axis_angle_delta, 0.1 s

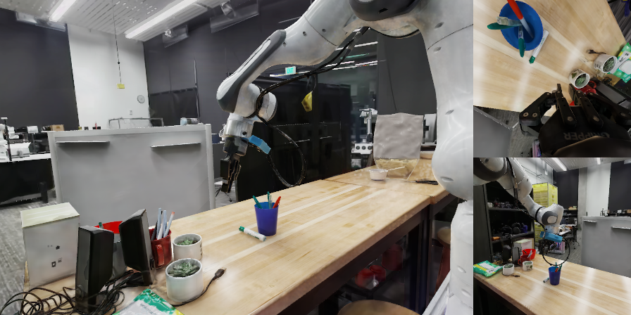R 597 65 168, 0 32 -95, -51 82 27, 23. Camera -26 547 358, 76 -64 -12, -65 -76 -4

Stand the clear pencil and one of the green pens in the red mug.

position: -1.0 -7.6 1.1; rotation: 0.33 -0.02 0.94 19.0; gripper: 2.4
